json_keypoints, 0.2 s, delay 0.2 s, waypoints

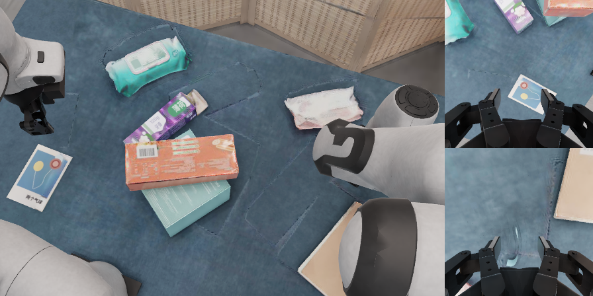R 471 -197 46, 0 -1 -100, -97 23 0, 50. L 275 430 228, 0 0 -100, -88 -48 0, 55. Camera 42 -29 1006, 35 14 -93, 37 -93 0
{"right": {"points": [470.8, -195.6, 165.7, 505.4, -205.0, 45.9, 436.7, -189.0, 45.6]}, "left": {"points": [274.7, 430.5, 348.0, 241.9, 412.5, 227.9, 308.2, 448.4, 228.1]}}

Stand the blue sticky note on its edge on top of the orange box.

{"right": {"points": [476.2, -186.0, 156.5, 510.7, -194.6, 36.6, 442.4, -177.4, 36.4]}, "left": {"points": [274.9, 430.6, 348.6, 242.0, 412.3, 228.5, 308.6, 448.5, 228.7]}}
